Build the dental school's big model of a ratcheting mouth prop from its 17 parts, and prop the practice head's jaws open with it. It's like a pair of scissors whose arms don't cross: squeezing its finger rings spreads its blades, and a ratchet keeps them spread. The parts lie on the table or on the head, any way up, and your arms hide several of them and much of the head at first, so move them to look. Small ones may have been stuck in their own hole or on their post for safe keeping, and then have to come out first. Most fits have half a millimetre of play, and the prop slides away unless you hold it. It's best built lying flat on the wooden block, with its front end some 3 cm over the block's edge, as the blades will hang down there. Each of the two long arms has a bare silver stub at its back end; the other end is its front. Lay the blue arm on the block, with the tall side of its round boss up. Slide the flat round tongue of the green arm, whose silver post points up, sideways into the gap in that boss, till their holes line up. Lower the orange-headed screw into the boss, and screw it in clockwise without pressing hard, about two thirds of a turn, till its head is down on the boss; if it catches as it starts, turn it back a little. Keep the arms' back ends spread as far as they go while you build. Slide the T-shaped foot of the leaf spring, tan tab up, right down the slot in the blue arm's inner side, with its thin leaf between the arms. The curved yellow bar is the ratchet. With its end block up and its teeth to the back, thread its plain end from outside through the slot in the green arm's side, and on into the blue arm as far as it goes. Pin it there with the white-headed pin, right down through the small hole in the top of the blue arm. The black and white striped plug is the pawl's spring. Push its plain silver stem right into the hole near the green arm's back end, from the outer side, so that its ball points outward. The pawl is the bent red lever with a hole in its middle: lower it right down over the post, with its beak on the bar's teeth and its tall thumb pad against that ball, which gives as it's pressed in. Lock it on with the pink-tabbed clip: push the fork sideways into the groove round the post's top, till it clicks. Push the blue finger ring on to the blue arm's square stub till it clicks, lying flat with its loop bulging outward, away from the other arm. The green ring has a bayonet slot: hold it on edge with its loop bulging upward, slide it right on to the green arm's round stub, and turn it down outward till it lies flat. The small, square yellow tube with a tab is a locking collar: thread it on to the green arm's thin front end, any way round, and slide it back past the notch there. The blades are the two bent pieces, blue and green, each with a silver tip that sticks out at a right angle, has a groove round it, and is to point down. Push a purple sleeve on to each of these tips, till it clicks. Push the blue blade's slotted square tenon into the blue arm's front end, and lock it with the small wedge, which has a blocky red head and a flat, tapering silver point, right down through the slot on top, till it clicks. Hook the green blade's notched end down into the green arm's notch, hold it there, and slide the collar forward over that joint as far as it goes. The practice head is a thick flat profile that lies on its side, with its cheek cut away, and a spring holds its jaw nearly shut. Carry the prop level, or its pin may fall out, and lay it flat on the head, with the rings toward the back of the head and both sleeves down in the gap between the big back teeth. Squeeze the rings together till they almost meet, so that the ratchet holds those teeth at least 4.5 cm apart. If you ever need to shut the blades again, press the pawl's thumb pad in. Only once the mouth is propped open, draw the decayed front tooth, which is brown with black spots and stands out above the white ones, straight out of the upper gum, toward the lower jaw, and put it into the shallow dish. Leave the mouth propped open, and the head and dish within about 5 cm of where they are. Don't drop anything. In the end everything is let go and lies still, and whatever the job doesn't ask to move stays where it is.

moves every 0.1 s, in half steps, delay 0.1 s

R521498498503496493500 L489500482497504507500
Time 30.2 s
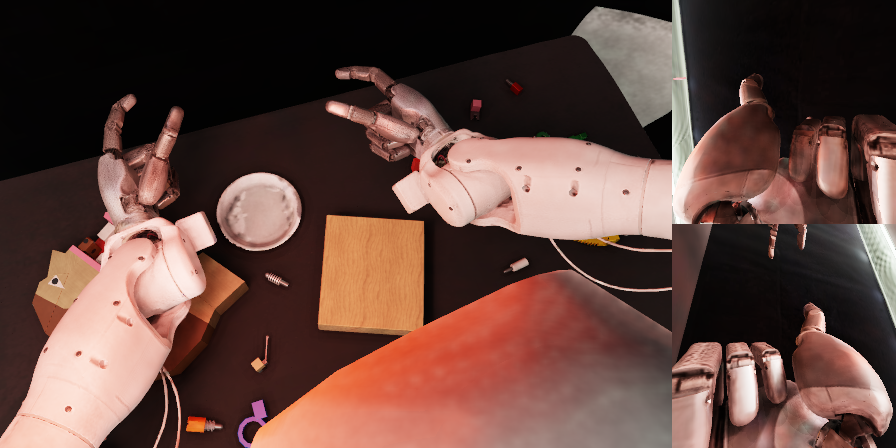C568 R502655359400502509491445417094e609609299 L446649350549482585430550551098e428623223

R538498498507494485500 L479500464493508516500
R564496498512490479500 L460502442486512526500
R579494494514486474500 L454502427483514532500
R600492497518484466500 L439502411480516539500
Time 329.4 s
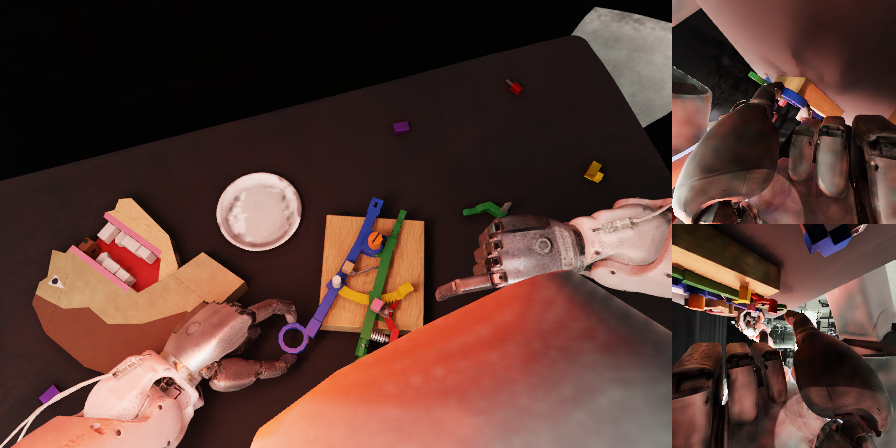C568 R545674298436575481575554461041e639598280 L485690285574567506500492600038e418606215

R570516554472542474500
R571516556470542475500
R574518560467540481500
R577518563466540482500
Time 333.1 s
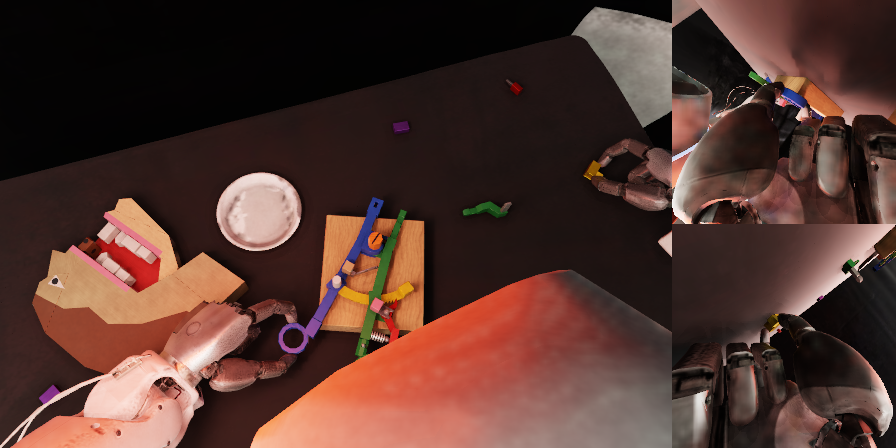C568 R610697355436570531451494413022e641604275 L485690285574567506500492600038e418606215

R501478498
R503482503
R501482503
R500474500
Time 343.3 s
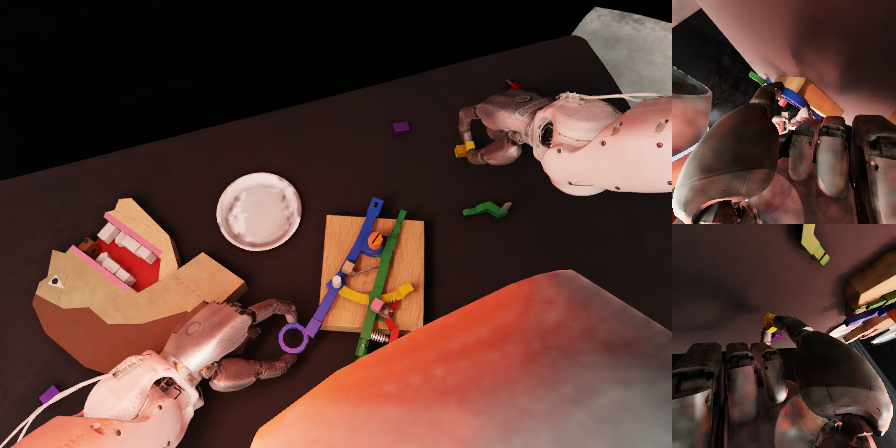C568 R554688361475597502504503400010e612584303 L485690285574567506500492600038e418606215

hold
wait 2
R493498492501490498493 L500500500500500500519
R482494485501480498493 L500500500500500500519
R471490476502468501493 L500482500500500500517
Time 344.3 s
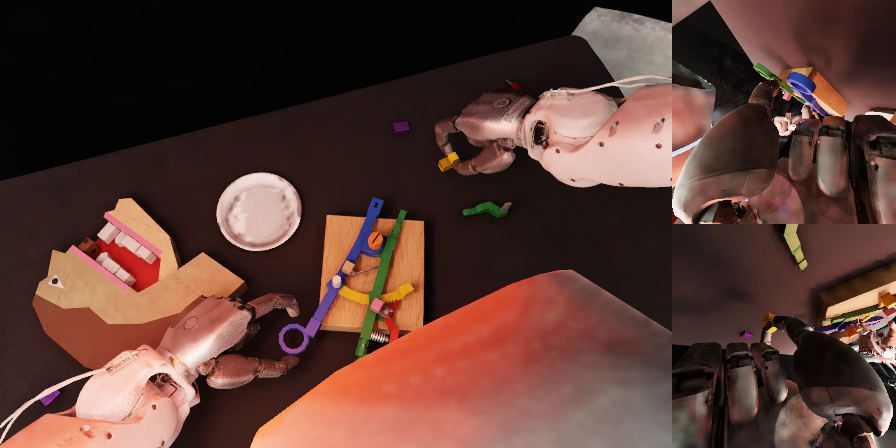C568 R544685352476597494545505411010e609582304 L485682286572569504504490599051e416602215

R451484458502444501493 L510482511511528518500
R455484460502448501493e481504507 L518486515513538524460
R456486462502450501493e480506506 L519488515515544529460
R466492469500460500493 L520492518517544530473
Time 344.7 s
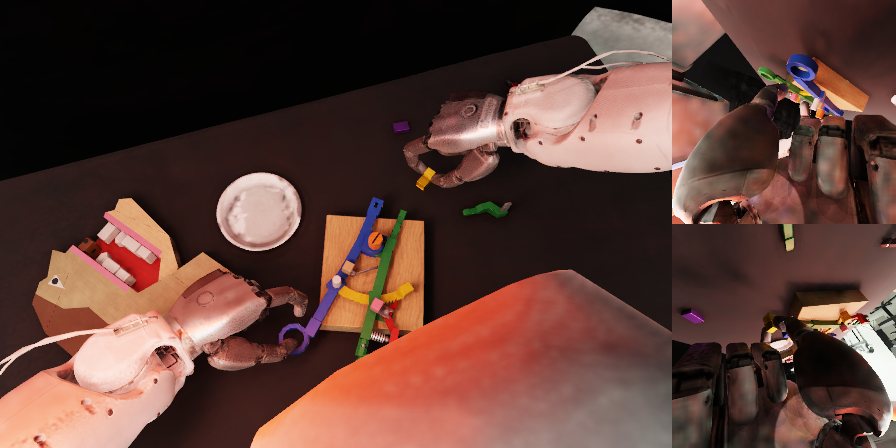C568 R535682343480597486577507436010e605582305 L488679288558581494533484593010e418597221

R471496476502470501493 L520494518516544527491
R482514485502482501493 L521494516515546529500
R491530491500492500493 L519496515517546530500
R496522494 L519496517517546530500
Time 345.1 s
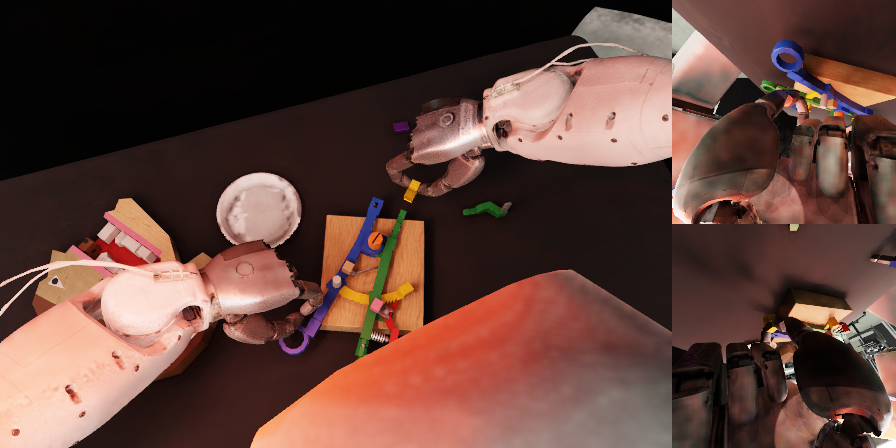C568 R531685340482597483585507448010e600584307 L493678292532594489569484571000e424591234

R498506499 L520496518517546530500
L521500516516544527500
L519504515516544527500
L518506515513538524500
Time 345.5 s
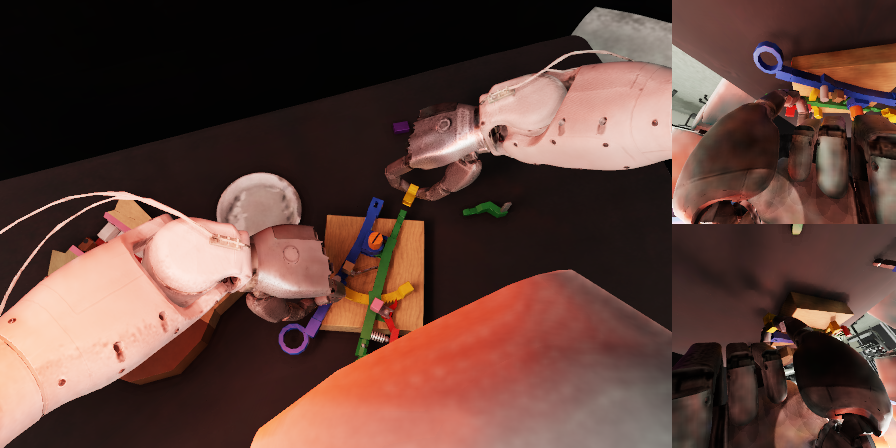C568 R531686340482597483585507448010e599586307 L496678296512599493589493546000e430586244

L517506512511530520500e547464546
L513518506509520515500e544472540
L511528505505512509500
L504532502501506503500
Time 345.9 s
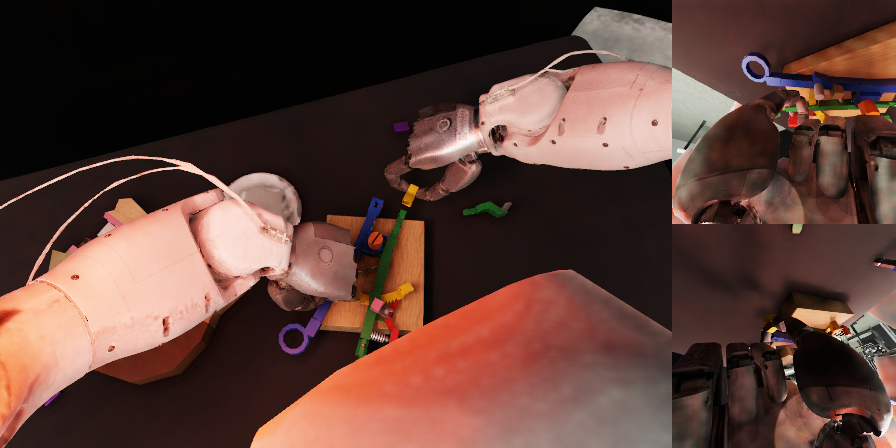C568 R531686340482597483585507448010e599586307 L499683298500600498595501531000e439583252

L500532500
L497522501e519496515
L496512500e521484516
L497504503
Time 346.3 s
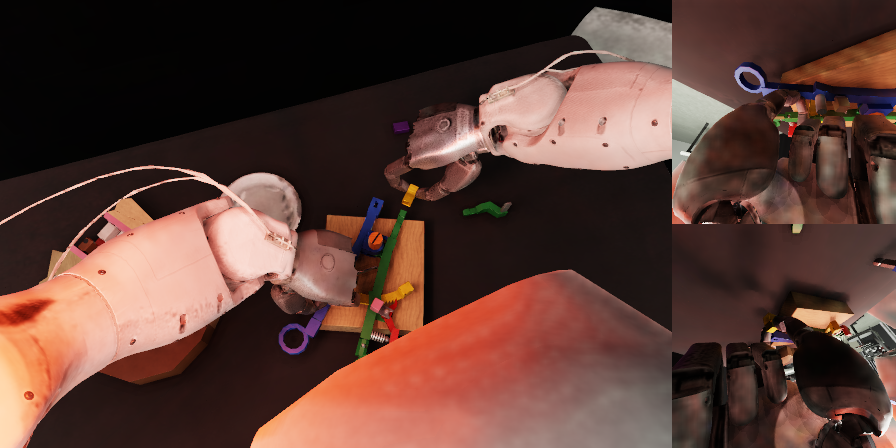C568 R531686340482597483585507448010e599586307 L498687298500600498595501530000e441584254

Re508506497
Re508506497
hold
hold
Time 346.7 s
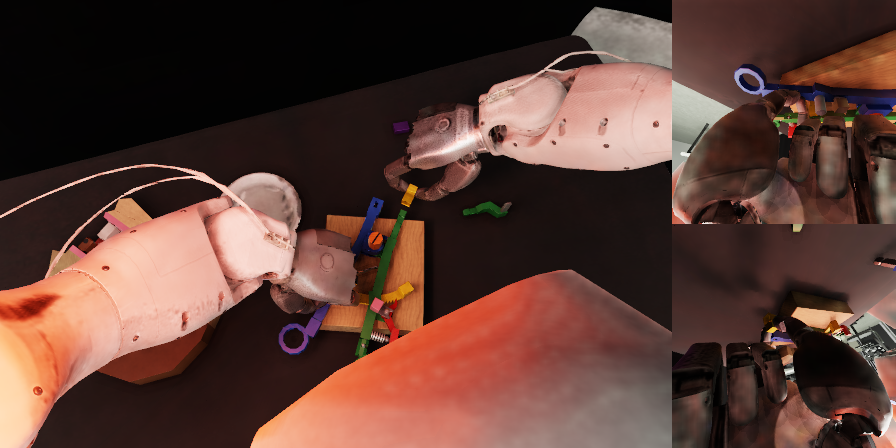C568 R531686340482597483585507448010e600586307 L498687298500600498595501530000e442583255

hold
hold
hold
hold
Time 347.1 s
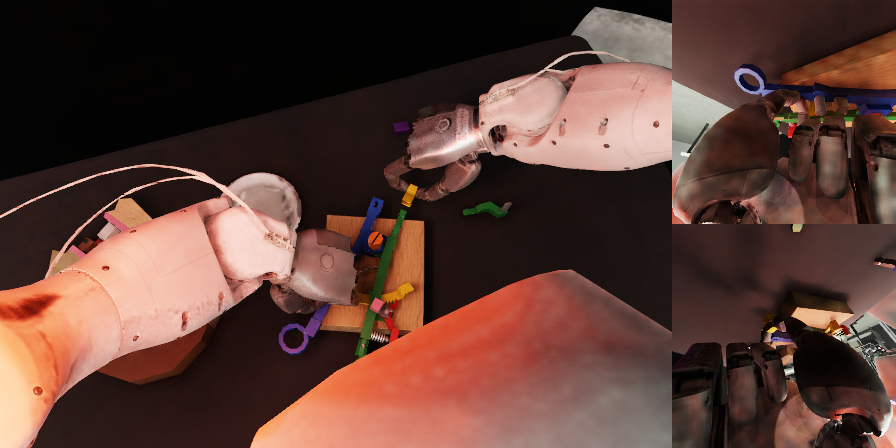C568 R531686340482597483585507448010e600586307 L498687298500600498595501530000e442583255

R499500497500498500493
R499502493498496499493
R497502492496494498493
R497502492496494498493
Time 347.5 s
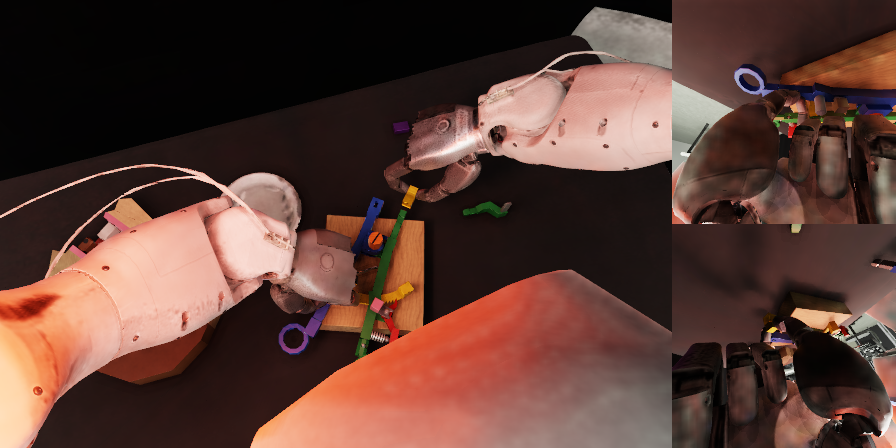C568 R531686339483597482587506450010e600587307 L498687298500600498595501530000e442583255

R498502495
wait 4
R498498499
R496498498497498501493
hold
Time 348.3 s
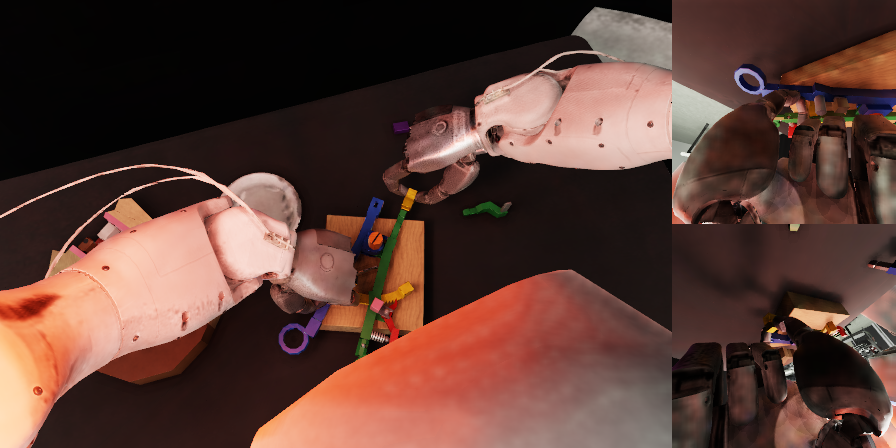C568 R530686339483596480588505452010e599587307 L498687298500600498595501530000e442583255

hold
hold
hold
R499500497
R498500495
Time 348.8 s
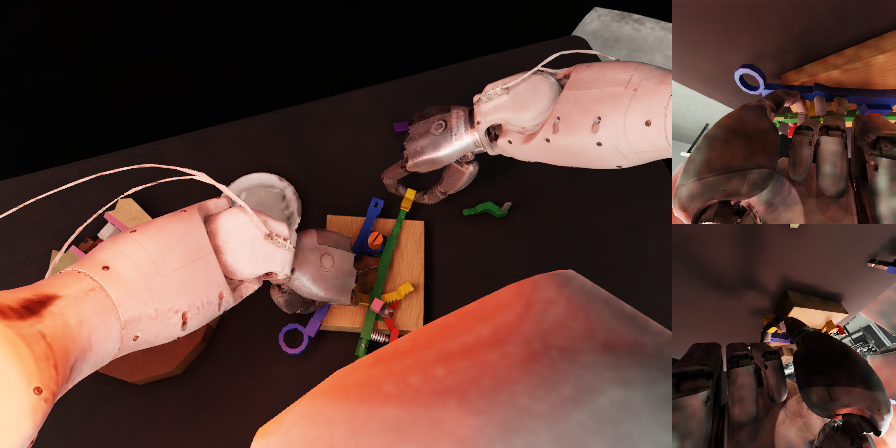C568 R530686338483596479588505452010e599587307 L498687298500600498595501530000e442583255

R498500495
R500500496
R498500495
R498500495
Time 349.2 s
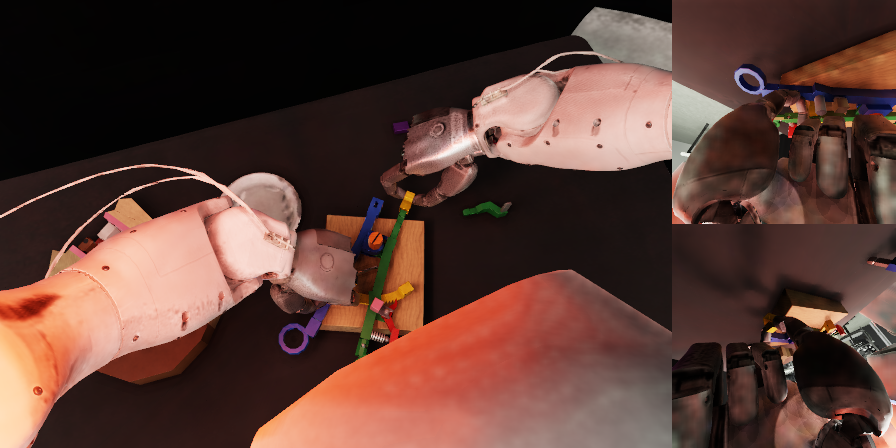C568 R530686337483596479588505452010e599587307 L498687298500600498595501530000e442583255

R498500495
R499500497
hold
hold
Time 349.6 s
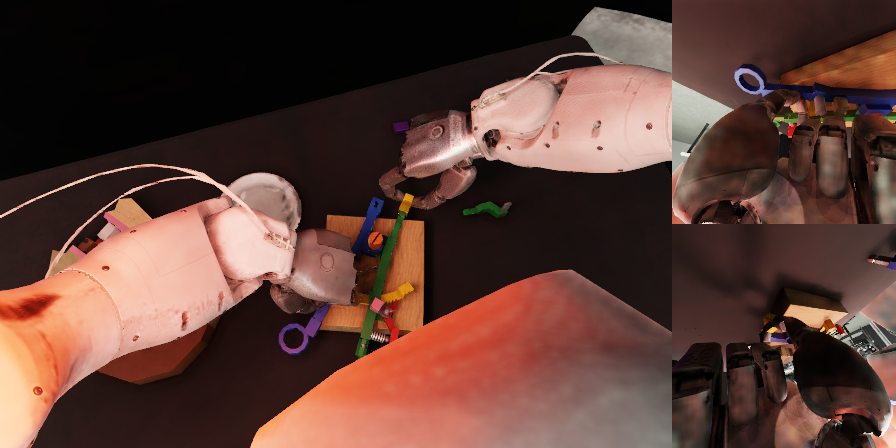C568 R529686336483596479588505452010e599586307 L498687298500600498595501530000e442583255

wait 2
R496500494
R496500489
R496500489
R497500492
R497498492
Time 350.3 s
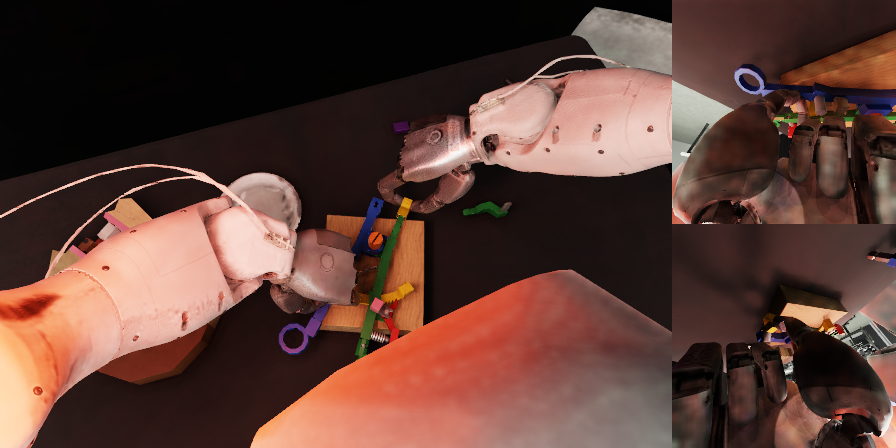C568 R529686334483596479588505452010e599586307 L498687298500600498595501530000e442583255

R497498492
R496500494
R496500494
R497500492
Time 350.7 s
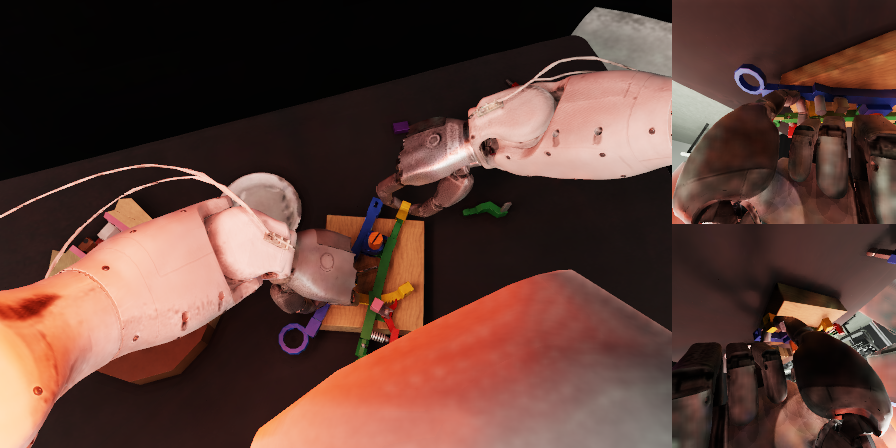C568 R528686333483596480588505452010e600585307 L498687298500600498595501530000e442583255

R497500492
R497500492
R496500494
R497500492
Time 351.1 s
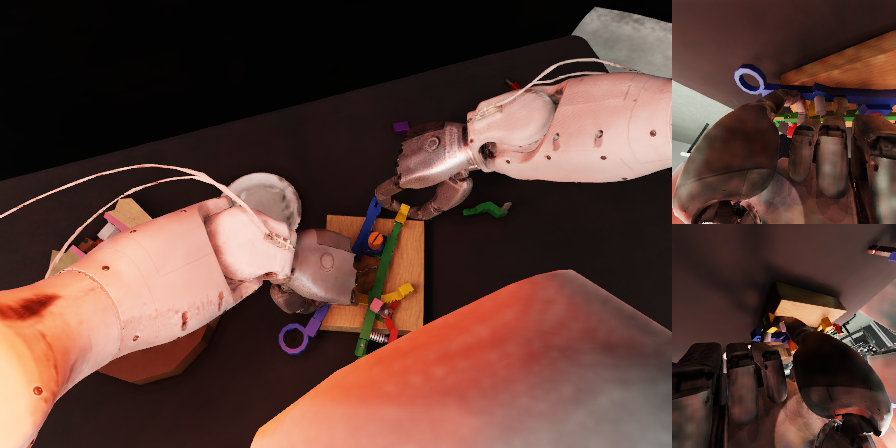C568 R528686332483596480588505452010e600585307 L498687298500600498595501530000e442583255

R497500492
R495500491
R495500491
R494498489
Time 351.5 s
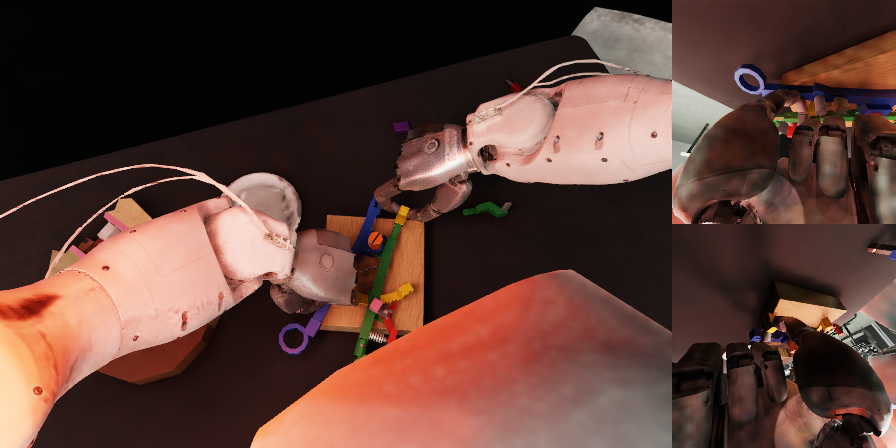C568 R527686331484597480587505451010e600585307 L498687298500600498595501530000e442583255

R496498489
R495500491
R495500491
hold
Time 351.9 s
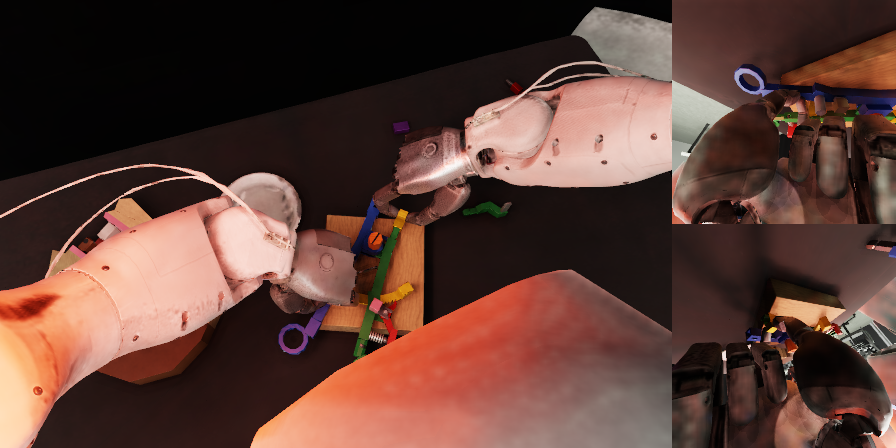C568 R527686330483596480588505452010e600585307 L498687298500600498596501530000e442583255

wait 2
R497500497
R497500492
R497500492
R496500494 L499502502e516486509
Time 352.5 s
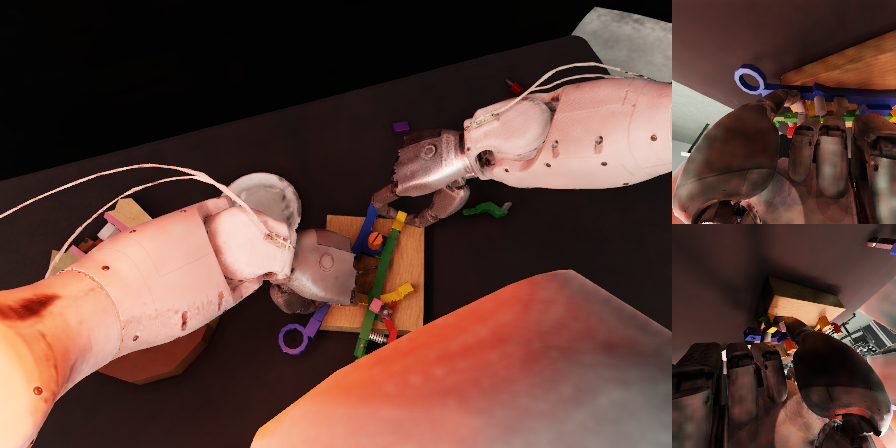C568 R526686329483596479588505452010e600585307 L498687298500600498596501530000e443582255

R498500495 Le519482511
R498500495
R497500492
R497500492
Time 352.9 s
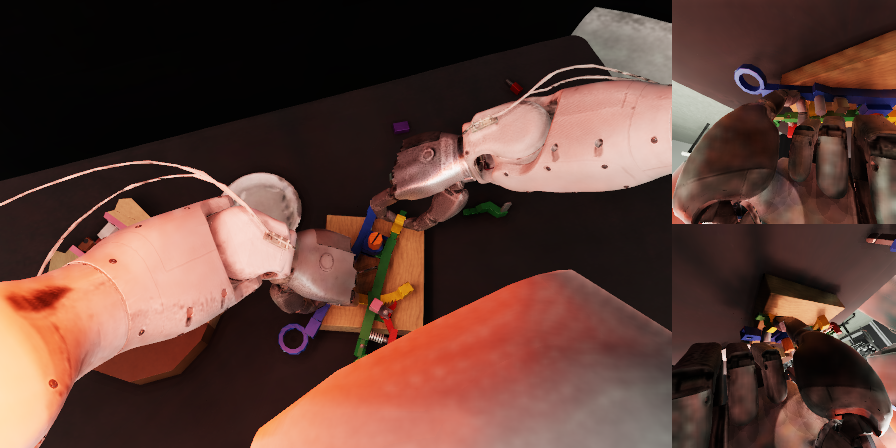C568 R526686327483596479588505452010e600584307 L498687298500600498596501529000e445580256

R498500495
R498500495 Le517486510
R498500495 Le519484511
R498500495
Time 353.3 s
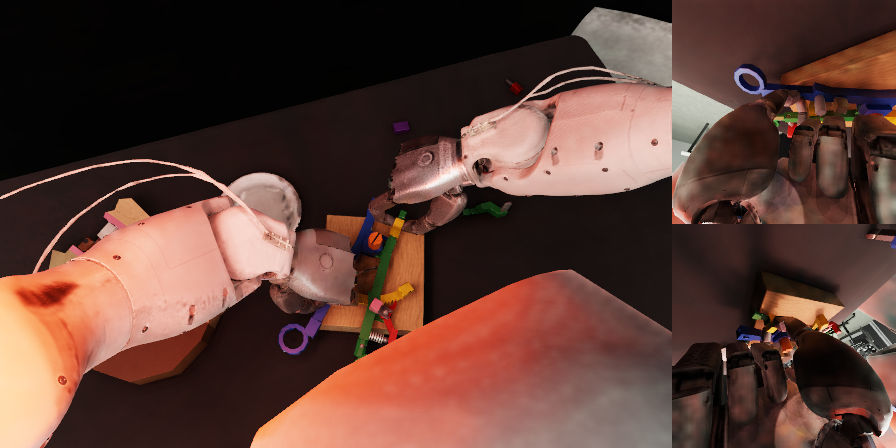C568 R525686326483596479588505452010e600584307 L498687298500600498596500529000e446579257

R498500495
R497500497
hold
Le509492504
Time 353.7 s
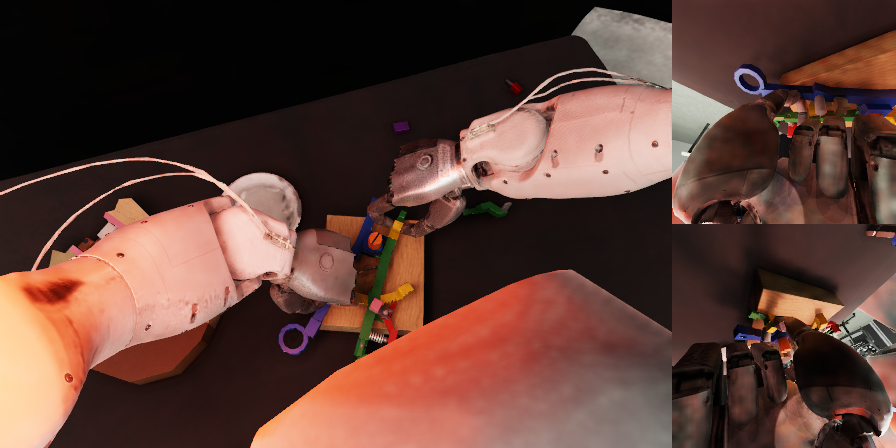C568 R525686325483596479588505452010e600584307 L498687298500600498596501529000e447578257

Le509492504
hold
hold
hold
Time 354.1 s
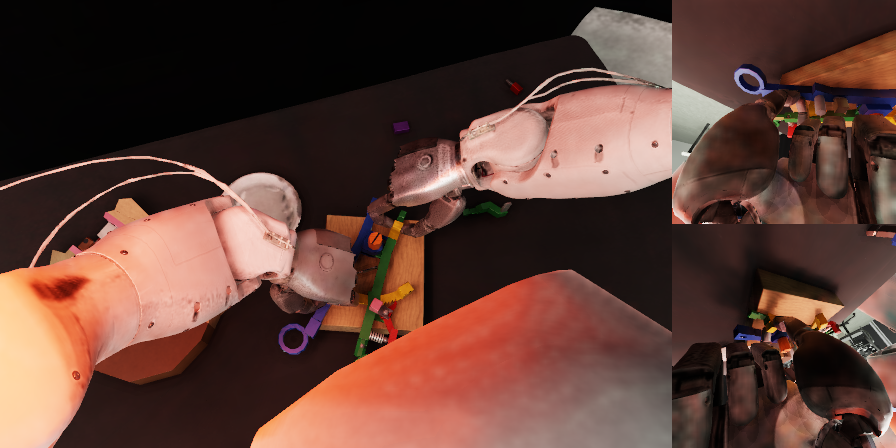C568 R525686325483596479588505452010e600584307 L498687298500600498596501529000e448577257

R501500498500500500518 L500484500
R501500498500500500518 L500466500
R503484503500500500513 L491460500501496498500
R504468506 L482464496501490498500
R507464514499506502510 L461482489500478496534e474472475
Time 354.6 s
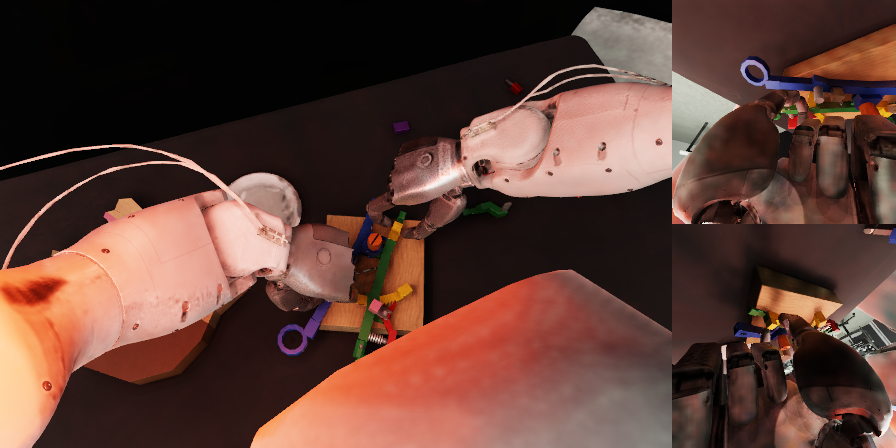C568 R525682326483596479588505452023e601582306 L497680297501600498594500533000e444573254

R507464523497512501510 L444496483500468491534e462482467
R509480544497524503506 L427502478499458487522
R512496560495534506500 L413502474500450485500
R516516575490544507500 L408502471499446482500
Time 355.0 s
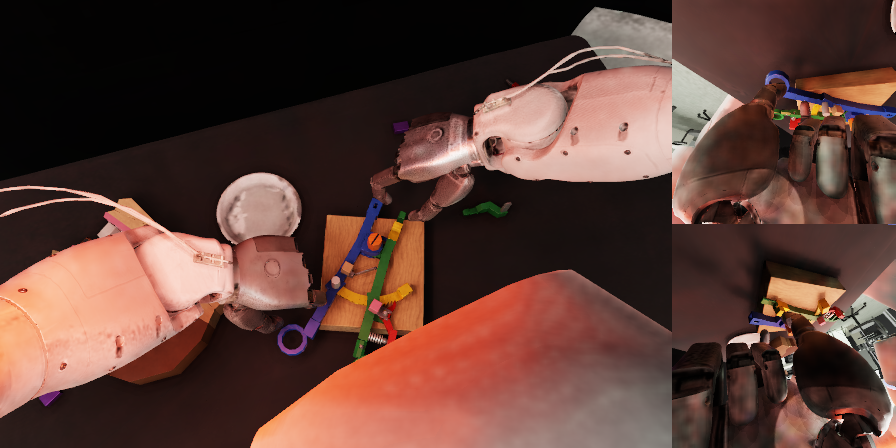C568 R526678334477595480578506438032e604582305 L481680292510600500580492560032e434570244

R518524587490552508500 L408502471499444482500
R517528589490552508500e506550496 L407504469499444484500
R519528590490552508500e502552496 L408502469501446483500
R519530588490554508500 L408502471501446483500
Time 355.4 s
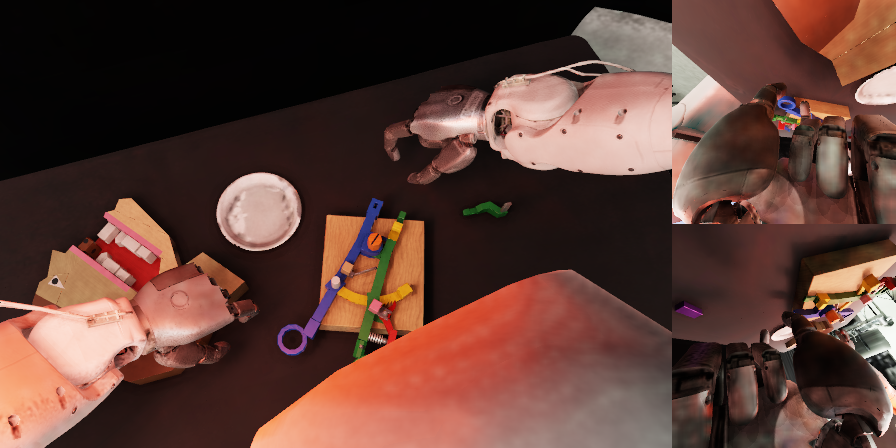C568 R530683354463592485548505412032e605590305 L462681285522597506548484586032e421572227

R517528589490554508500 L406504470499446484500
R514526581490548508500 L407504469499446482500
R513524572492542507500 L408502469499446482500e474528398
R510520555493534506500 L408504469499446484500e482530400
